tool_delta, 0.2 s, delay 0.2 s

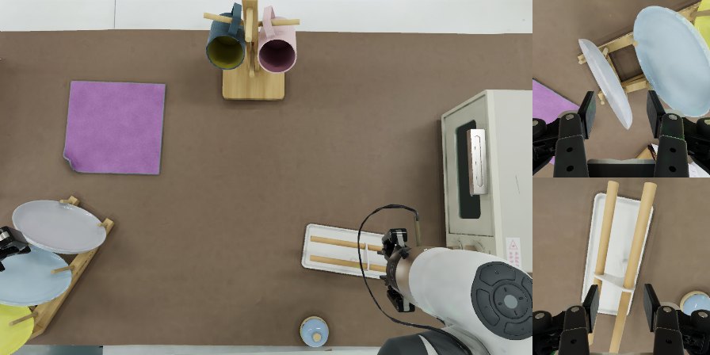R 235 688 -87, 1 100 -3, 4 -3 -100, 43. L -438 620 -64, -1 100 -3, -81 -3 -59, 49. Camera 875, 1 99 12, 100 -1 0

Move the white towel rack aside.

R505511524504499522497 L530525520503496561493
